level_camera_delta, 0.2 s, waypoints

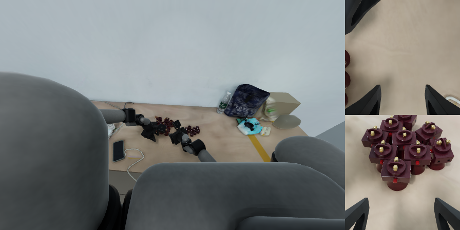R 8 601 403, -50 54 68, 81 1 59, 65. L -105 566 346, 33 94 -11, -31 0 -95, 44. Base. Camera 702, 0 72 69, 100 0 0

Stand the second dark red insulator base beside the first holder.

R470500525496503497501 L480496500501488500501 B500500500
